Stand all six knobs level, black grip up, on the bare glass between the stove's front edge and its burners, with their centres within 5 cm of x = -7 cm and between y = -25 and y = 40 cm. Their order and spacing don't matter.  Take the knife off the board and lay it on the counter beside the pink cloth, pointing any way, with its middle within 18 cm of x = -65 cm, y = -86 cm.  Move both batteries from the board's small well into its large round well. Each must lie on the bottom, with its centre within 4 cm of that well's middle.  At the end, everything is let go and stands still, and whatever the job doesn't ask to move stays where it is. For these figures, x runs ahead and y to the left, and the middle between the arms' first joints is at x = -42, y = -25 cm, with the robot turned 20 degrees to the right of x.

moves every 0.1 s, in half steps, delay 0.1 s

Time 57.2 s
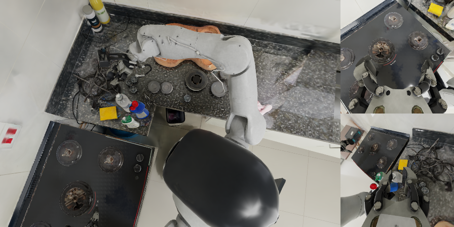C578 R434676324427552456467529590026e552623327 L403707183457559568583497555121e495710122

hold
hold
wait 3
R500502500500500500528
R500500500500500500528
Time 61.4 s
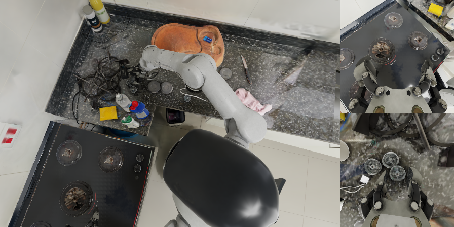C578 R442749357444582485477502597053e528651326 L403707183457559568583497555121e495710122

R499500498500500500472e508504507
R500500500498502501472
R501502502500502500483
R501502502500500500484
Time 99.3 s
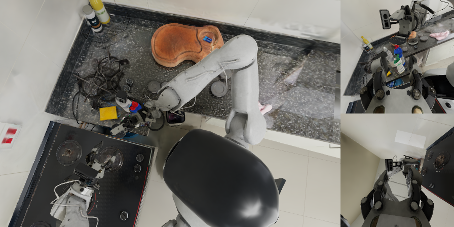C578 R446655265418482446475597505054e560631335 L443667257547508588584524452054e453618150

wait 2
R494500509503502500500e500500500
R485504536510506507500e502498499
R472512573522512513500e502498499
R462520606532518516500e504496499
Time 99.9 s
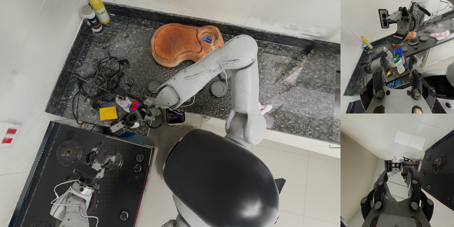C578 R444656270417482447472595512054e560631335 L443667257548508588584524452054e453618150

R463526630542518519500e504496499
R469534646549518518500e504496499
R481540652552518513500e504496499
R492542649554516509500e506494498
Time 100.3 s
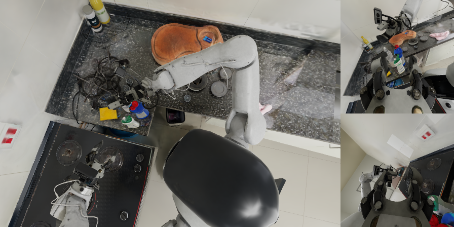C578 R438662296414487451463582544054e561631335 L443667257548508588584524452054e453618150

R503540640552514506500e504494499
R510538623544510502500e503496498
R512530593534506499500e502496499
R508518557522504499500e502498499
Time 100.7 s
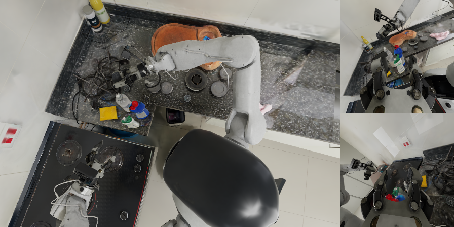C578 R439670322410500456465560572054e562630334 L443667257548508588584524452054e453618150

R501504522509502498500e500498500
R500498503
hold
hold
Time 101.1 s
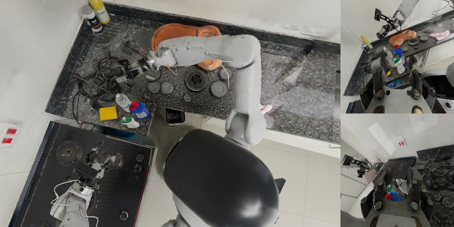C578 R440672327410503457466556576054e562630334 L443667257548508588584524452054e453618150

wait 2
R497510502504500499500e496502501
R492538513514498495500e481508502
R486574528529496488500e463516500
R484608542541492482500e446524498
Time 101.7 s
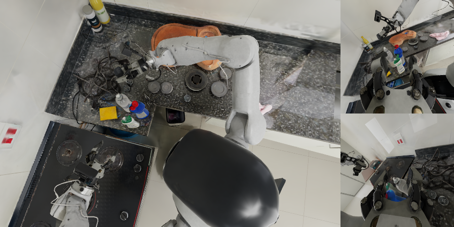C578 R439677329410509457467550580054e559631334 L443667257548508588584524452054e453618150

R484634552550490477500e435534496
R490652557555486474500e428542494
R496656561558482471500e426550491
R501652562558478471500e429556488
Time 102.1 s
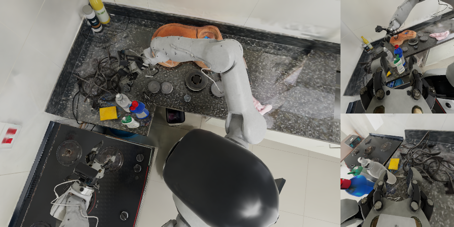C578 R436704340419541458465523591054e547638333 L443667257548508588584524452054e453618150

R503640558557478472500e434560485
R506624551551478474500e442558483
R504598539542480479500e452552483
R503570530532484486500e466540485
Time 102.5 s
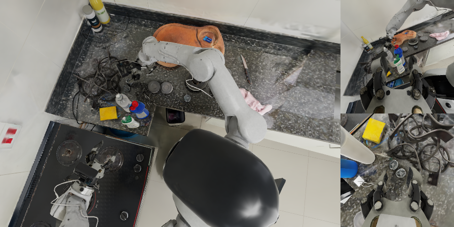C578 R438731351436570468452495587054e535648331 L443667257548508588584524452054e453618150

R500542517518490491500e480524490
R500518507508498497500e492512496
R501506502
hold
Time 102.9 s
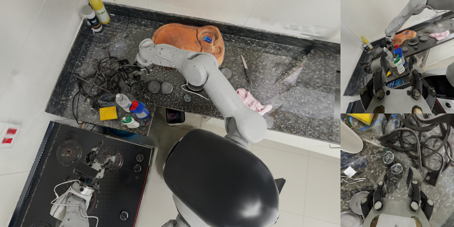C578 R438739354441576474447488584054e531653329 L443667257548508588584524452054e453618150

hold
hold
R497512500
R495524496
R492530493
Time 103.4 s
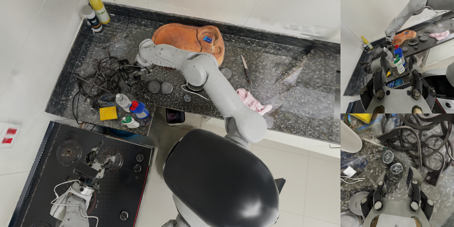C578 R438740355441577474447487584054e530654329 L443667257548508588584524452054e453618150

R490528493
R488528494
R487528492
R488526491
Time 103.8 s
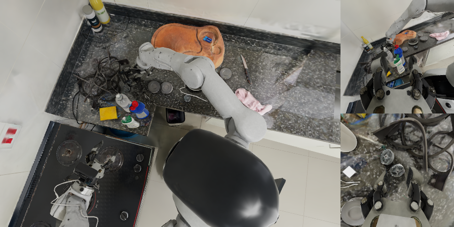C578 R436746354442577474447487584054e529659328 L443667257548508588584524452054e453618150

R492516493
R495506496
R496498498
R495498496498498501472
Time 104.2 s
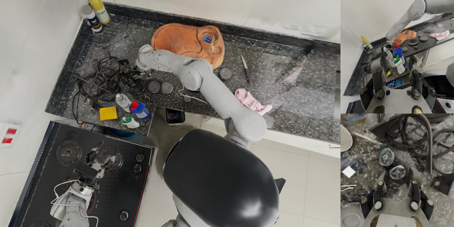C578 R436749354442577474447488584054e527662327 L443667257548508588584524452054e453618150

R495498496498498501472
R496500498500500500483
R498500497500500500485
R500500497500500500485
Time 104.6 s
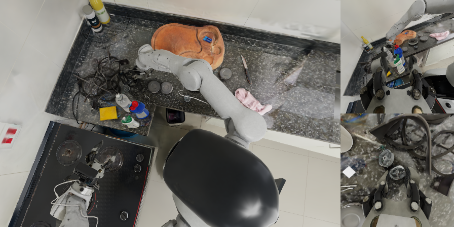C578 R435749353441577474446488584042e527663327 L443667257548508588584524452054e453618150

R500500497500500500485
R503488500
R508476504
R509470508
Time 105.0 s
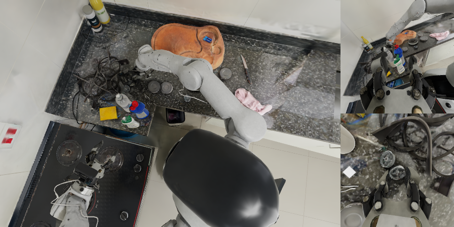C578 R435748352441577473446488583042e528661327 L443667257548508588584524452054e453618150

R510472510
R510472507
R510470507
R510470507
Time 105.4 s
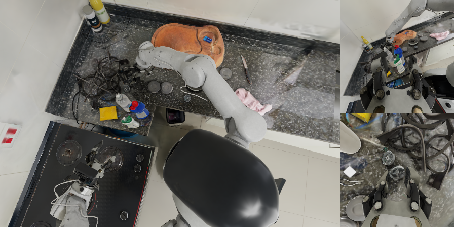C578 R437742353441577473446488583042e530656328 L443667257548508588584524452054e453618150

R510472507
R506486505
R502496503
R504502502
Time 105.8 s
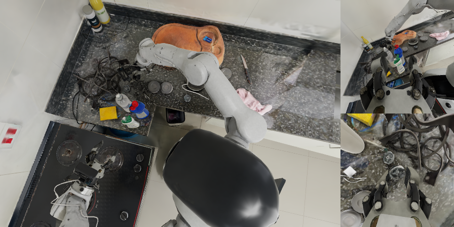C578 R438738354441576474446487583042e531652329 L443667257548508588584524452054e453618150

R504500502
hold
hold
hold
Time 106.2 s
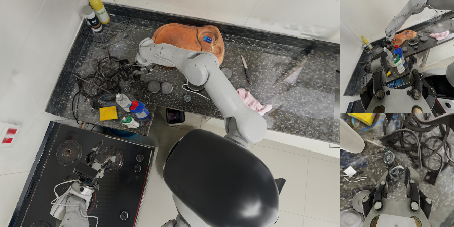C578 R438738354441577474446488583042e531652329 L443667257548508588584524452054e453618150

hold
Re501502502
R502496503497504500490e506500505
R505490504493508500490e514498509
R509484506492512499490e524494515
R511478504489514498490e529490518
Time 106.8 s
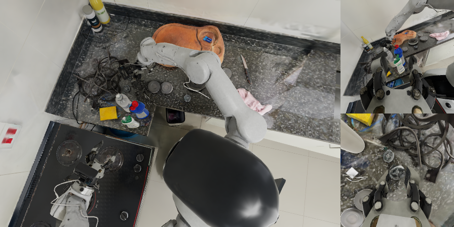C578 R440737355441577474450490586042e534651331 L443667257548508588584524452054e453618150

R510466500484516499490e536490521
R512460496483516498490e541488522
R514450489482514499490e547488522
R517440482479510498490e551488522
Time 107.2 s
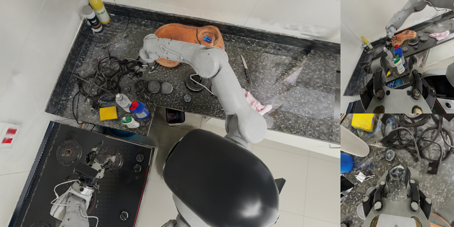C578 R443731356441576473460501592042e541649335 L443667257548508588584524452054e453618150

R519428478479508498490e554490522
R521418472480506500490e558490521
R523410468478502501490e560490517
R529406466480498503490e558494514
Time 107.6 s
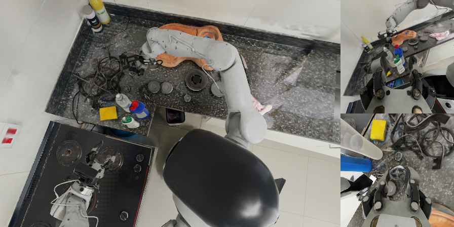C578 R449717351441573466465516593042e553647339 L443667257548508588584524452054e453618150

R535404466484496502490e558496514
R538404467487494502490e556498511
R539406468488492504490e550498507
R540416473491490504490e545500506
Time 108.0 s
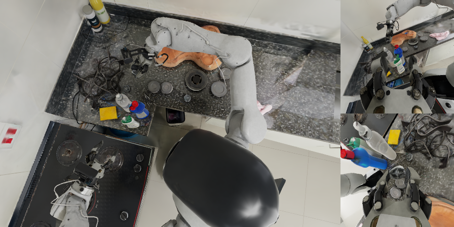C578 R457699344443569455463526589042e564646342 L443667257548508588584524452054e453618150

R538426477494490505490e538502504
R533440480495492504490e532502503
R525456486498494504490e524502502
R516472491e516502501
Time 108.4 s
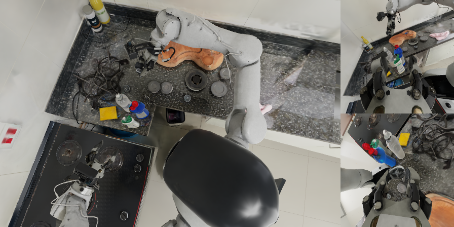C578 R464686340445566449457530585042e571646342 L443667257548508588584524452054e453618150

R506488495e506500501
R502496499
hold
hold
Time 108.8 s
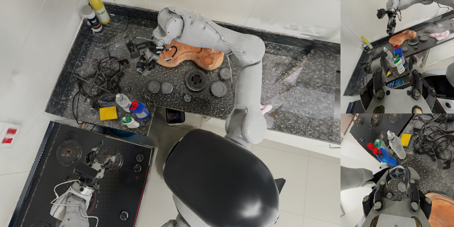C578 R466684339445565448456529585042e573646343 L443667257548508588584524452054e453618150

hold
R492492483494498502490e494498499
R472480439481498504490e489498498
R452464383463498508490e482498499
R442452336448496507490e474500499
R444448315436498501490e466500498
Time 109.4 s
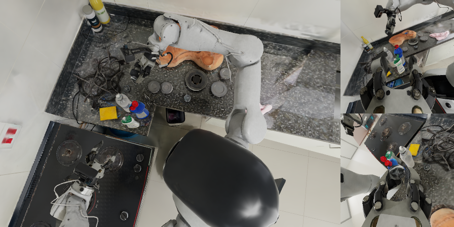C578 R459677323442551436454544577042e571646342 L443667257548508588584524452054e453618150

R453450310430500493490e465500496
R464462322431504482490e464502495
R474480339437508472490e464502495
R486498361446508468490e466504495
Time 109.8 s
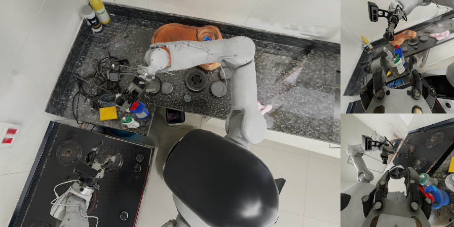C578 R448666287440517422462580547042e564646342 L443667257548508588584524452054e453618150

R495514386459506466490e469504496
R499520416471504472490e476504495
R503514448484502482490e485502496
R503508478494500492490e494502499
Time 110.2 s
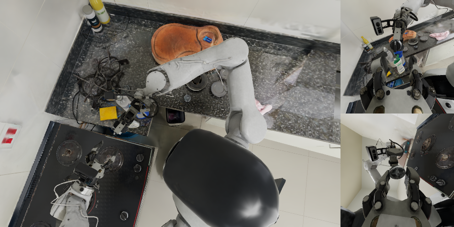C578 R446668267438508422483596524042e559647341 L443667257548508588584524452054e453618150

R501502494
hold
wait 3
L510502517
L517502532
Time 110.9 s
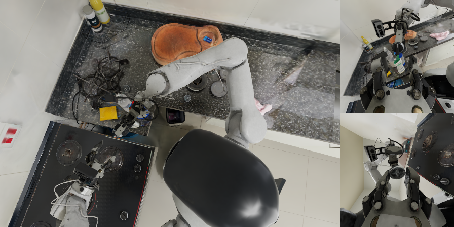C578 R447668265439508422485596522042e558647341 L443667257547507588585524452054e453617151

L522504533501500502500
L518504527
L516504521
L512504516
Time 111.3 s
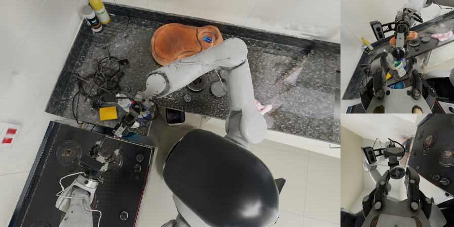C578 R447668265439508422485596522042e558647341 L446667263547507588585525453054e453616155

L510504513
L508502511
L507502510
L507502510
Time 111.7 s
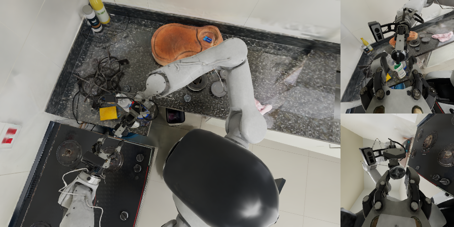C578 R447668265439508422485596522042e558647341 L448668266547507588585525453054e452616157

L507502510
L507502510
L505502506500500500472
L504502502500500500472
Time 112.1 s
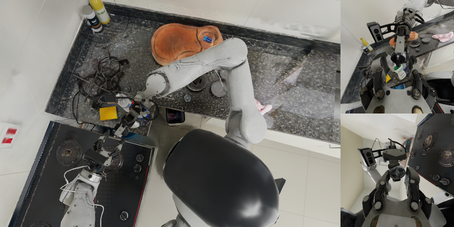C578 R447668265439508422485596522042e558647341 L449668268547507588585525453049e452616158

L503502500499500498483
L502502499499500498490
L502502499500500500490
L502502499500500500490
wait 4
R500498500500500500514
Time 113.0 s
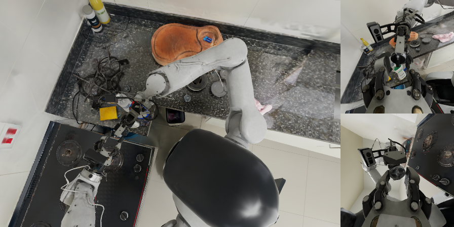C578 R447668265439508422485596522042e558647341 L449668268547507588585525453038e452616158

R500498500500500500513
R500498500500500500510
hold
hold
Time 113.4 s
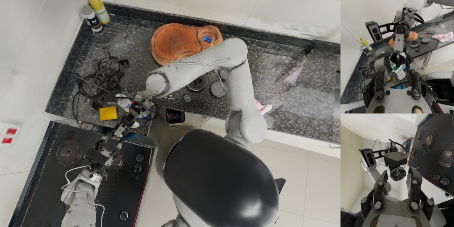C578 R447668265439508422485596522054e558647341 L450668268547507588585525453038e452616158

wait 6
L488502474492500503490
L475504446485498506490
L466498438483496508490
L478516441482496509490
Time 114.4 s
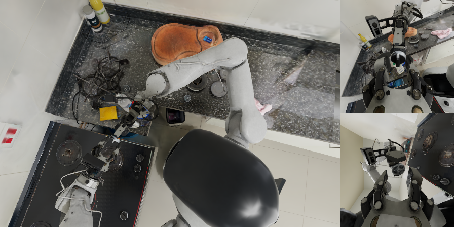C578 R447668265439508422485596522054e558647341 L446669261546515587584523451038e455614154

L488536444478496511490
L499540448479498508490
L500540450479498508490
L499546448476496508490
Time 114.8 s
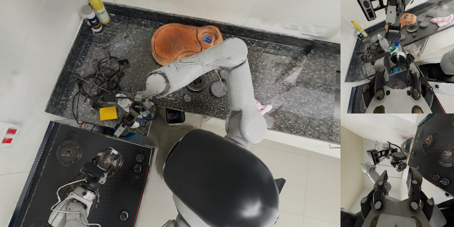C578 R447668265439508422485596522054e558647341 L444676250543532585584522450038e460611148

L501546452476496508490
L503546450477498510490
L503548448477498510490
L501546452477496510490
